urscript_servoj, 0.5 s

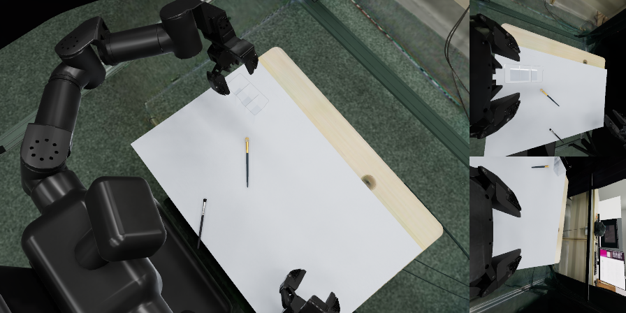R joints 23 -15 -32 -154 -8 74 38, 368 -336 90, 78 20 -60, 24 -97 -1, 82. L joints -68 50 -57 -89 9 39 -83, 535 223 137, 5 -47 -88, -100 -10 0, 82. Camera 172 -207 1325, 18 22 -96, 79 -61 0
servoj([0.4072, -0.2545, -0.5643, -2.6902, -0.1454, 1.2896, 0.6564]) # right
rq_move(0) # right
servoj([-1.1869, 0.8713, -0.9862, -1.5583, 0.1589, 0.6833, -1.4402]) # left
rq_move(0) # left

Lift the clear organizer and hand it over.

servoj([-1.1591, 0.7989, -1.0141, -1.4704, 0.1285, 0.6363, -1.3875]) # left
